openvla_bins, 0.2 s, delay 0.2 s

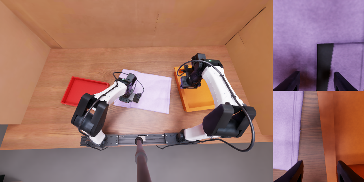R 311 -27 699, -1 34 94, 100 -2 2, 39. L -68 51 794, 0 34 94, -33 89 -32, 40. Camera 796, 0 -33 -94

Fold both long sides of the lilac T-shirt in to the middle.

128 128 128 128 128 128 113 128 128 128 128 128 128 109
